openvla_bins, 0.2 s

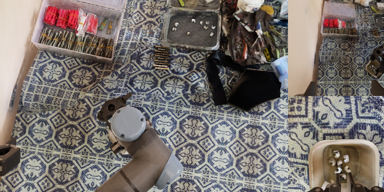R -36 127 1128, 0 22 97, 79 -60 14, 15. L -284 79 712, 8 -27 96, 99 14 -4, 87. Camera 1161, 0 -22 -98

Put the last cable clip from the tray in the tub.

137 108 113 128 128 129 89 128 128 128 128 128 128 254
